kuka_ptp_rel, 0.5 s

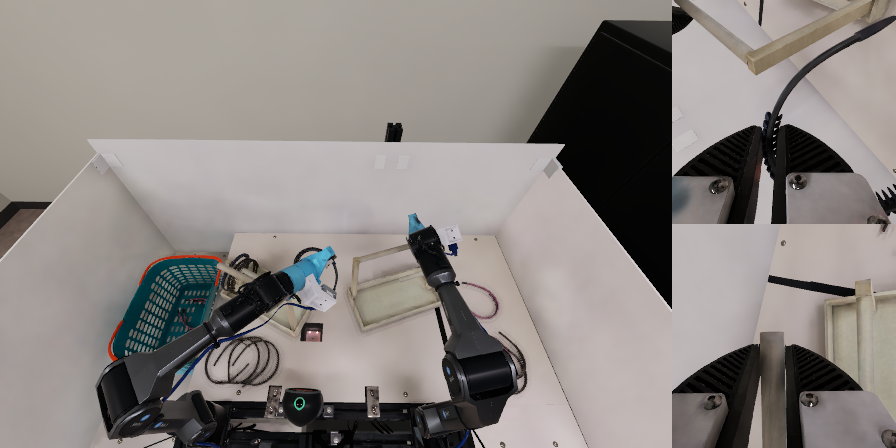R joints 10 91 -85 -24 58 97, 429 -293 240, 57 -25 -79, -82 -27 -50, 17. L joints -50 85 -76 20 35 89, 339 -21 287, 67 -46 -58, -20 63 -75, 10. Camera -61 -38 923, 64 0 -77, 1 -100 1

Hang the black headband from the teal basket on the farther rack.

R: GRIP(0.0)
L: PTP_REL {A1 -7.20, A2 1.01, A3 2.88, A4 7.60, A5 -5.61, A6 -5.42}
L: GRIP(0.0)
